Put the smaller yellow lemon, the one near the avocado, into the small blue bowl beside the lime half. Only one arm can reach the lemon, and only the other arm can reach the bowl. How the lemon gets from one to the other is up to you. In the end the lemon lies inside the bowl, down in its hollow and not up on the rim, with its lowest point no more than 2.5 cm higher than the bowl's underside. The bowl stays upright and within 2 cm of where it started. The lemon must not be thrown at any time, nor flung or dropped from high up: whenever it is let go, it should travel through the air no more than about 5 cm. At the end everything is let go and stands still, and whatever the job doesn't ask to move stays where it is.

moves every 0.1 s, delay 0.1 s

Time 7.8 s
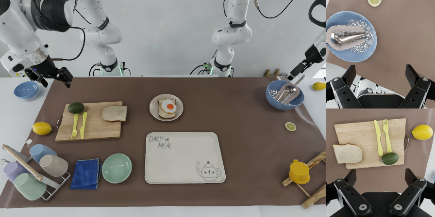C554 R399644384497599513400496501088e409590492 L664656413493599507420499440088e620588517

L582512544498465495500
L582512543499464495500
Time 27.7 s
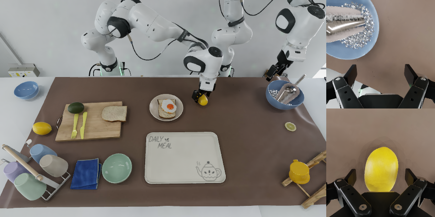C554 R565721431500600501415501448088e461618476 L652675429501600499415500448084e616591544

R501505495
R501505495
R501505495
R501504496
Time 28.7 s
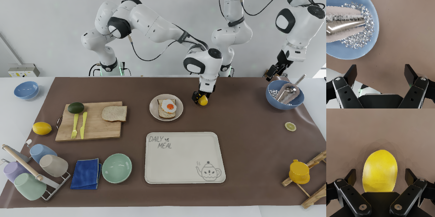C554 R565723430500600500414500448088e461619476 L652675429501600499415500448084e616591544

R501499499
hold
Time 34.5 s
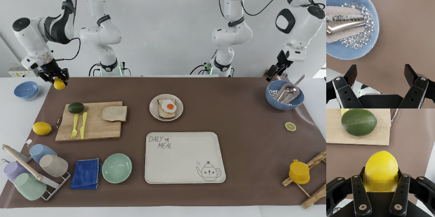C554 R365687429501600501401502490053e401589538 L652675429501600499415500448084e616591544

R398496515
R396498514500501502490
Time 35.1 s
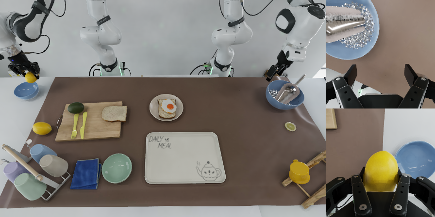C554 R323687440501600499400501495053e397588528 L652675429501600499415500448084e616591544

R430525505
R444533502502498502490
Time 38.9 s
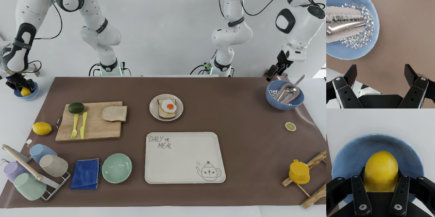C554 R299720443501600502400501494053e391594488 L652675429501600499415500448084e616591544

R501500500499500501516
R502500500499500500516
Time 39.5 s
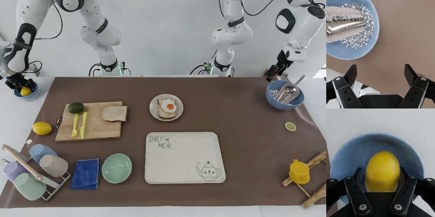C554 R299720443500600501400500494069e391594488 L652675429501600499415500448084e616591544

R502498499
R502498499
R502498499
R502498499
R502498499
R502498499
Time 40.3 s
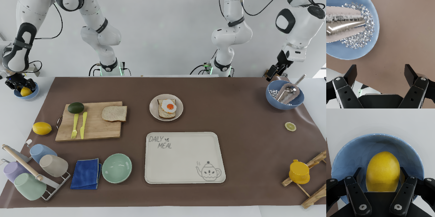C554 R299720442500600500400500494069e391593488 L652675429501600499415500448084e616591544

R501480501
R501470502
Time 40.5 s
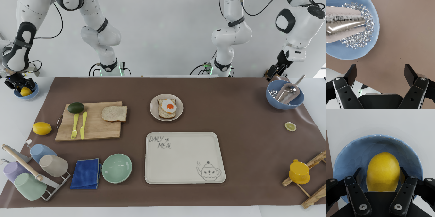C554 R299719442500600499400500494069e391593489 L652675429501600499415500448084e616591544

R501452504
R500436505
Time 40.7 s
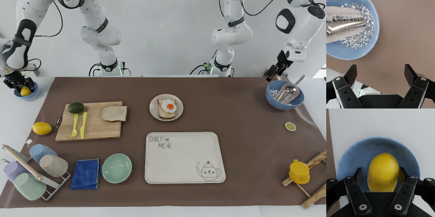C554 R299715441500600498400500492069e391592492 L652675429501600499415500448084e616591544

R500430505503502500500
R499430506503503500500
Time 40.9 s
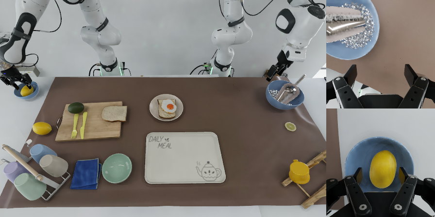C554 R300707441501600498400500491069e392590498 L652675429501600499415500448084e616591544

R499445507503503500500
R498459508504503501500
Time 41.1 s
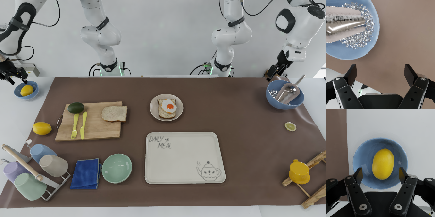C554 R300696441501600497400501491069e393588505 L652675429501600499415500448084e616591544

R497478508505503501500
R496491507506503502500
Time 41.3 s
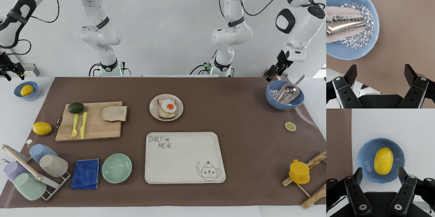C554 R300690441502600495400501490069e394588509 L652675429501600499415500448084e616591544

R495498507507504502500
R495500507507504502500
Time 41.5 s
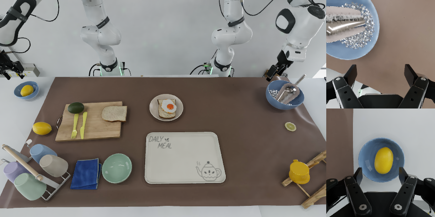C554 R301689441502600495400501490069e394588510 L652675429501600499415500448084e616591544

R495499507507504501500
R495499507506503501500
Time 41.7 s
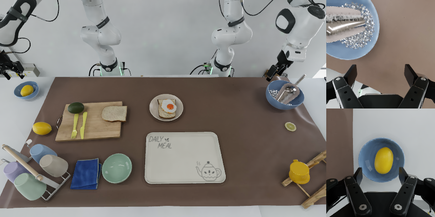C554 R301689441502600495400501491069e394588510 L652675429501600499415500448084e616591544

R494499505505503501500
R494500503504502501500
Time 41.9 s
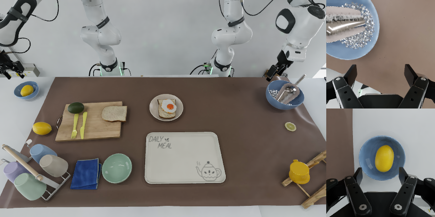C554 R301688442501600497400501492069e394588510 L652675429501600499415500448084e616591544

R495501502503502501500
R496502501
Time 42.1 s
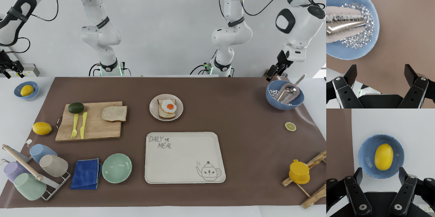C554 R300688442501600499400501493069e394588510 L652675429501600499415500448084e616591544

R496503500
R498502500
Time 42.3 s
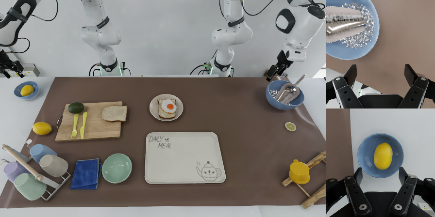C554 R300688443501600500400501494069e394588509 L652675429501600499415500448084e616591544

R499501500
hold
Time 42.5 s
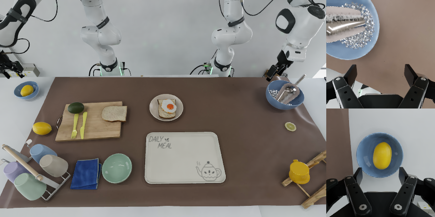C554 R299688443500600501400500494069e394588508 L652675429501600499415500448084e616591544

hold
hold
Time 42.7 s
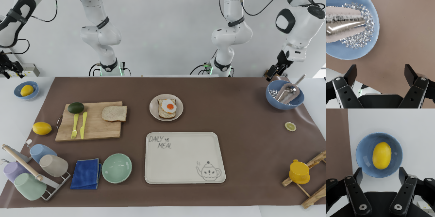C554 R299689443500600501400500494069e394588508 L652675429501600499415500448084e616591544

hold
hold
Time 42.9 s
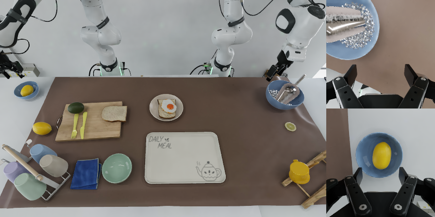C554 R299688443500600501400500494069e394588508 L652675429501600499415500448084e616591544

hold
hold
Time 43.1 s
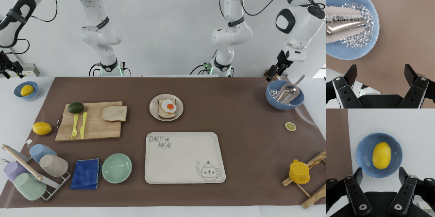C554 R299688443500600501400500494069e394588508 L652675429501600499415500448084e616591544

hold
hold
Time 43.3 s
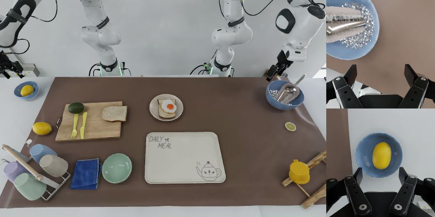C554 R299688443500600501400500494069e394588508 L652675429501600499415500448084e616591544

hold
hold
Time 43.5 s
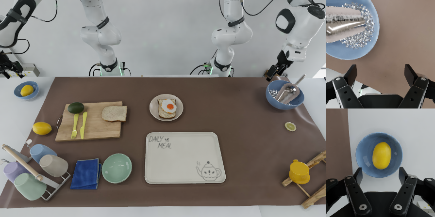C554 R299688443500600501400500494069e394588508 L652675429501600499415500448084e616591544

hold
hold
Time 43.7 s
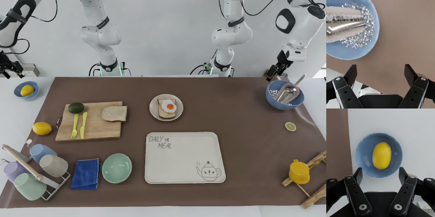C554 R299688443500600501400500494069e394588508 L652675429501600499415500448084e616591544

done
